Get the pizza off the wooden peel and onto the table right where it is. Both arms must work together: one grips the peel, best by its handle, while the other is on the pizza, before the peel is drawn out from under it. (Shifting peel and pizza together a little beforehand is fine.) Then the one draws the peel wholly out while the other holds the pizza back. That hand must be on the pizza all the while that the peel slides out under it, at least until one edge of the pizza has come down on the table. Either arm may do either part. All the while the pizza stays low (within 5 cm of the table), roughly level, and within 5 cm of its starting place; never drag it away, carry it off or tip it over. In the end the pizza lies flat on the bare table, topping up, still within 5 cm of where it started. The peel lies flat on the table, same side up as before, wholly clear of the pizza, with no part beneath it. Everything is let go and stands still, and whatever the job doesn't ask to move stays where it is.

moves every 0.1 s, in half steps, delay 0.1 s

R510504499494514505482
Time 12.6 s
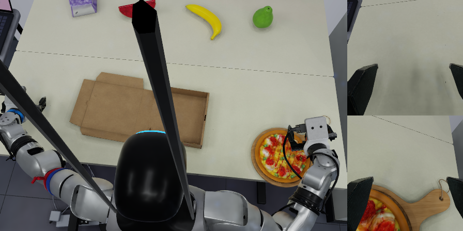C566 R595710335508548587596473506081e565691260 L386722362504551586599512489082e419686297

R522508500489528509482
R526510500485538511490
R528512499483538512500
R526518498481540514500
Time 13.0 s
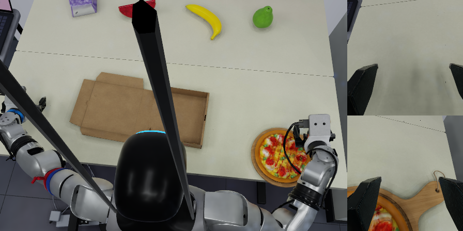C566 R599711336519554582597478492064e566691263 L386722362504551586599512489082e419686297

R526520496483540516500
R526524494483542516500
R525526492483542516500
R523528492484542518500
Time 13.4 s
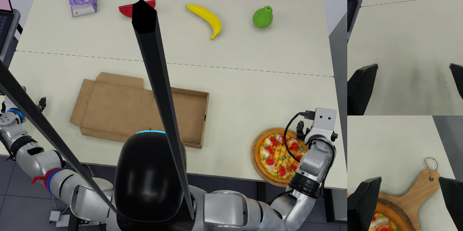C566 R604713336533562571594484470064e566691269 L386722362504551586599512489082e419686297

R521530490484542518500
R521530490484542518500
R519530490484542518500
R521530490484542518500
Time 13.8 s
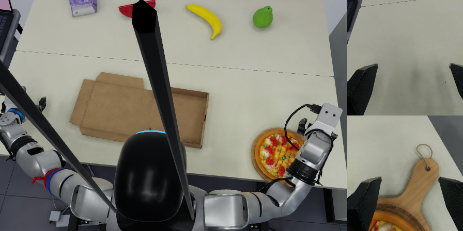C566 R607717336541571557585492448064e565691278 L386722362504551586599512489082e419686297

R517530488486542517500
R513522489489528511500
R509518491489524509500
R509514493491524507500
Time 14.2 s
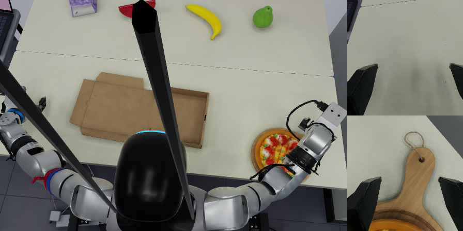C566 R610721335545578543573497431064e563689287 L386722362504551586599512489082e419686297

R508512497493526509500
R506518495491528511500
R506516497493528511500
R506516497493526509500
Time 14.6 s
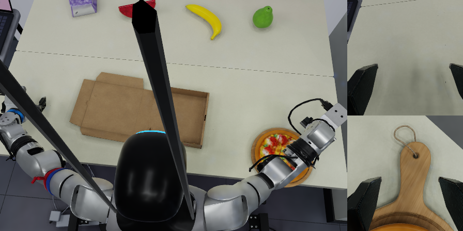C566 R612723335545583533560499420064e562686292 L386722362504551586599512489082e419686297

R504510498492516503500
R502504500494506499500
R504496500495500494500
R502492504
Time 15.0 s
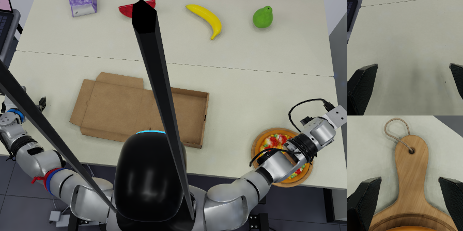C566 R612726334545585527552500414064e562684295 L386722362504551586599512489082e419686297

R502492504
R502494504
R502494504
R500494504
hold
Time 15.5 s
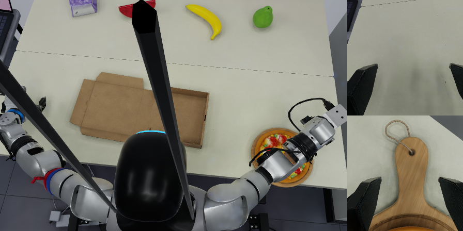C566 R612725334546585526552498415064e561683295 L386722362504551586599512489082e419686297

hold
hold
hold
R502514498
R504524496500502500500
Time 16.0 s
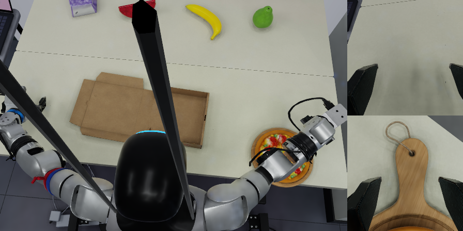C566 R612725334546585526553498415064e561683295 L386722362504551586599512489082e419686297

R506528495
R504528496
R504526496
R503522494500502500500
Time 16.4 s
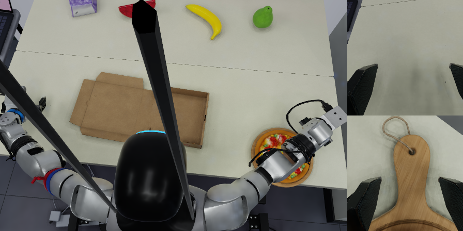C566 R613729334546585526552498415064e561684295 L386722362504551586599512489082e419686297

R501520494
R504518496
R502520498
R500516496
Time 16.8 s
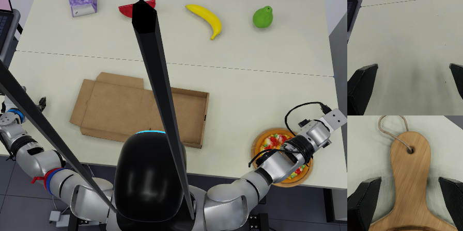C566 R613732334547585526551498414064e561684295 L386722362504551586599512489082e419686297

R502506498
hold
R502504496
R502504496
R502504498
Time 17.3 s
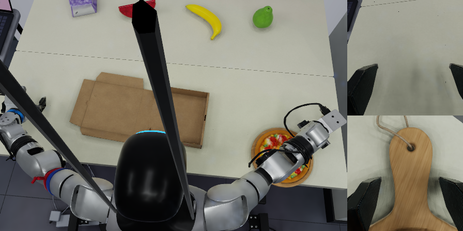C566 R613733334547585526551498414064e561685294 L386722362504551586599512488082e419686297

hold
hold
hold
hold
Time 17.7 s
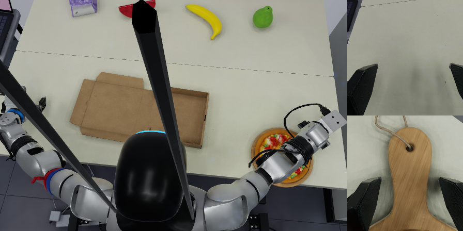C566 R613733334547584526551498414063e561685294 L386722362504551586599512488082e419686297

R500502498500500502484
R500504498500500500484
R498504500500500500460
R496502502500500500460
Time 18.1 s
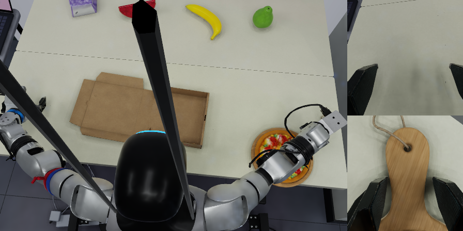C566 R614733333547584526551498414045e561684294 L386722362504551586599512488082e419686297

R496504500500500502460
R498504500500500502460
R498504498500500502460
R499504494498504502490
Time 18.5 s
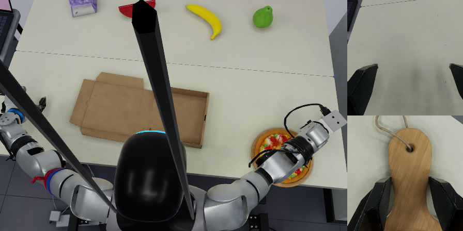C566 R613733334547584526551498414041e561685294 L386722362504551586599512488082e419686297

R501502492498510500490
R502504482498518500490
R506502475500524500490
R507502467500532502490
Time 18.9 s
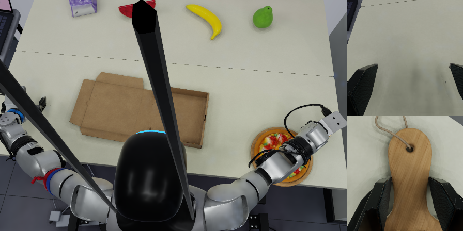C566 R614733332549584523545498411041e561686294 L386722362504551586599512488082e419686297

R505502463500536502490
R502502460500538502490
R502502458500538502490
R500502456500538502490
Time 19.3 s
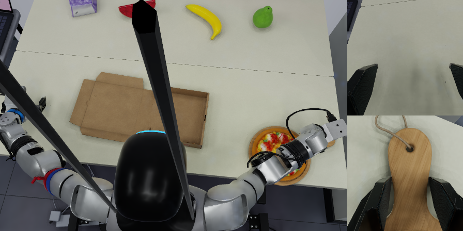C566 R615733326553584512526498403041e558690294 L386722362504551586599512488082e419686297

R498502456500538502490
R496502456500538502490
R494502456498536502490
R490502459498536500490
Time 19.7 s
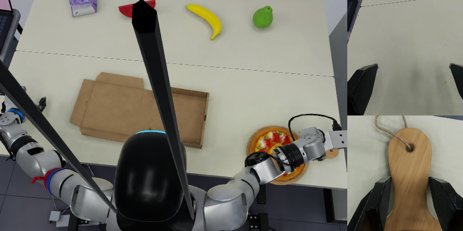C566 R615733319554584500503498400041e555693295 L386722362504551586599512488082e419686297

R488502457498536500490
R486500457498538500490
R484502457498538500490
R482502458498538500490
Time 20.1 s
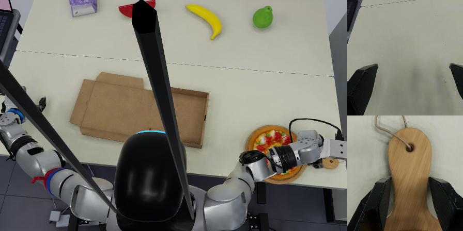C566 R613733312552584488480499402041e551695297 L386722362504551586599512488082e419686297

R482502458498536500490
R478502458498536500490
R476502458498536500490
R474502460498536500490
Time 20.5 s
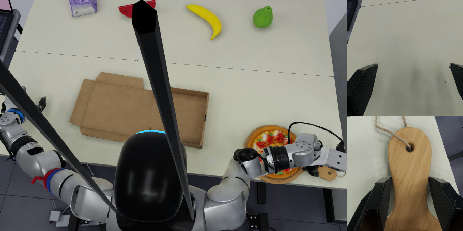C566 R610733304548584477458499409040e547697299 L386722362504551586599512488082e419686297

R474502460498536502490
R472502462498536502490
R470502463498536500490
R467502465498536500490
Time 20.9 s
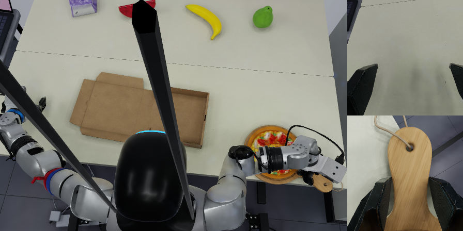C566 R606733297542585467439499421040e543697301 L386722362504551586599512488082e419686297

R465500465496538500490
R465500469496536502490
R468500475496530502490
R474500480496524500490e484488518
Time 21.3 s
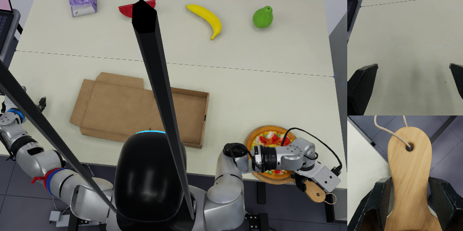C566 R600733291533585459423499436040e540697303 L386722362504551586599512488082e419686297

R476500484496518500490e486486517
R481500486496516500490
R485500487496512500490
R485500491496512500490
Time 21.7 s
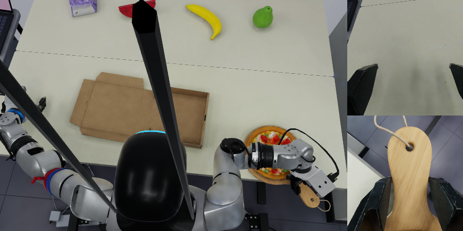C566 R596734288528585455415499447040e537695305 L386722362504551586599512488082e419686297

R485498493496510502490
R484498496496510502490
R488500499496506502490e493488511
R492498501e495488511
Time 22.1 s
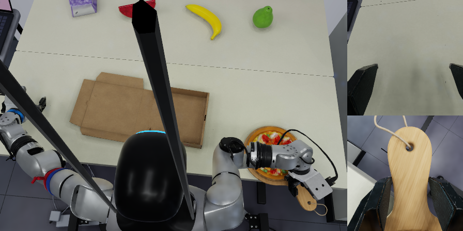C566 R594734287524585453412499453040e537695306 L386722362504551586599512488082e419686297

hold
hold
hold
hold
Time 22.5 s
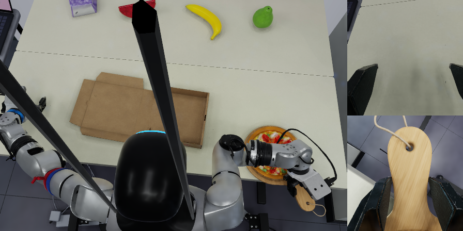C566 R594734287523585452411499455040e536693307 L386722362504551586599512488082e419686297

R500498502496498500518 L515498513500502500500
R500498502498498500518 L528494523500506500500
R502494504500498498526 L550488537502510498500
R508484503502500496514 L562488544502512498500
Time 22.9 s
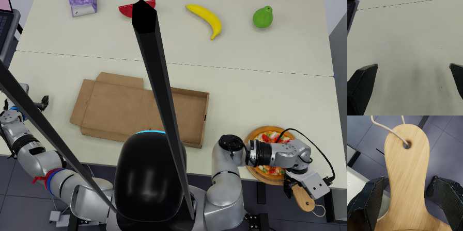C566 R592734286521584450411495454059e536694307 L388722364506551586598512486082e420687297

R506482501502500496507 L558486543502510498500
R511474505499488494500 L560484541502510498500
R517468508497476492500e495486511 L564486540502512498500
R517468510497472492500e495486511 L562488536502512498500
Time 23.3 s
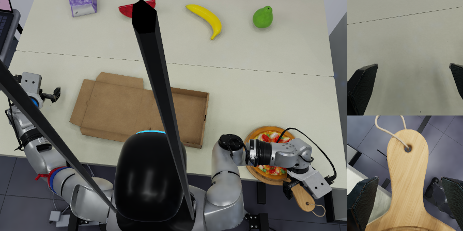C566 R593731286524583450413496450069e536693308 L399720371512550586597511480082e422689299

R517472510497470494500 L562486536502510498500
R519474508497468492500 L568488536502510498500
R517476512497472492500 L563488532502510500500
R517480510497472492500 L563486530502510500500
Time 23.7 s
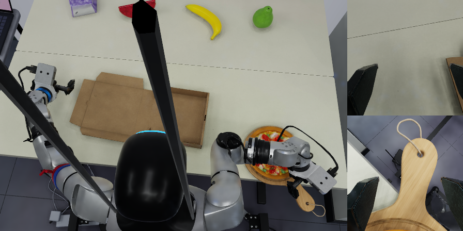C566 R595727288535581454424496435069e535692308 L410718378519549585596509473082e425690302

R517482512497468492500 L569484532502512500500
R517484510499470492500 L565486528502512500500
R515484513499470492500 L565488526500512500500
R517484514499468490500 L571488527500512500500
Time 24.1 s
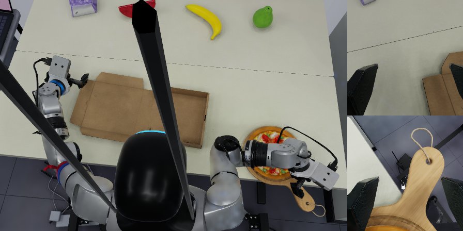C566 R597725289545579458436495423069e534695307 L421716382525548584594508467082e428690305

R515486513501470492500 L567488526500510500500
R515486515501470492500 L568488522502510500500
R516486517503468492500 L574486521502510500500
R515486515503470492500 L570484520502510500500
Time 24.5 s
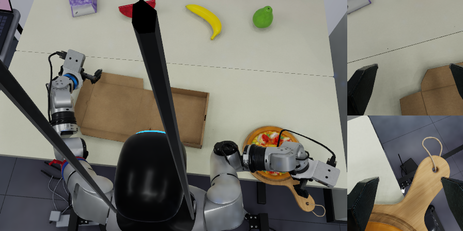C566 R599724290554577465451494413069e535698304 L433715386531548582592507461082e432691309

R514488517503468492500 L570484520502512500500
R516488517503468492500 L576486517502512500500
R514488517505470491500 L572488515502512500500
R514488519507468491500 L571488511500510500500
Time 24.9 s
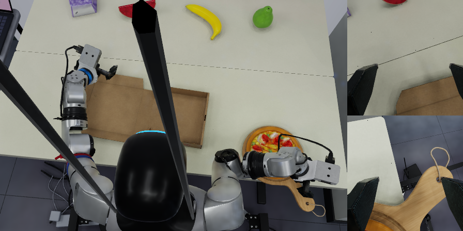C566 R601723291561575474468494406069e536702299 L445713389537548580589507454082e437691311

R512490519505466491500 L577484511502512500500
R512490517505470493500 L575486509502510500500
R512494519505472489500 L575484507502512500500
R511492515507482489500 L551486505502508502500
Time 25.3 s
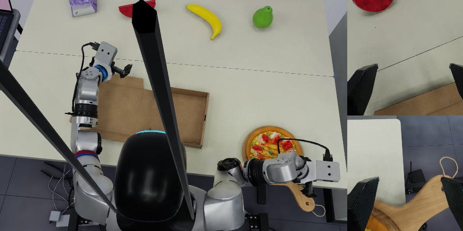C566 R602723293567573485485494401069e538705294 L457713390543548577586505449082e441691314

R507492511507490493500 L527488506
R505492512508496497500 L511490505
R505494506 L511488505
R504494504 L510490503
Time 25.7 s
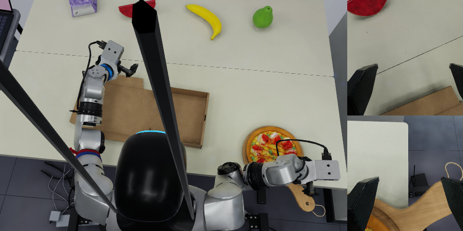C566 R603722294569571490490495401069e539706292 L461712390544548576585506447082e443691315

R504494504 L510490503
R504496502 L506492501
R502496500 L504492502
L502494502
